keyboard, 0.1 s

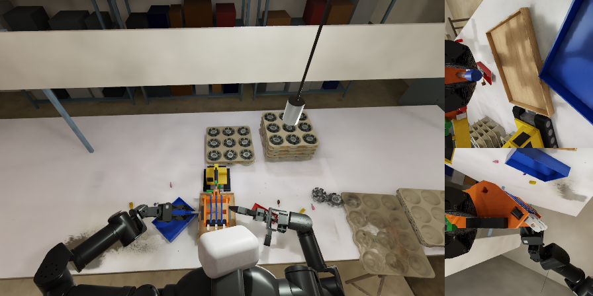R 43 1005 453, -97 -6 23, -1 -95 -31, 16. L -174 1060 454, 71 64 27, -2 -37 93, 16. Camera 1258, 0 77 64, 100 0 0

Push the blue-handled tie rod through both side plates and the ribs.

R> x16 L> d6 r1 x16
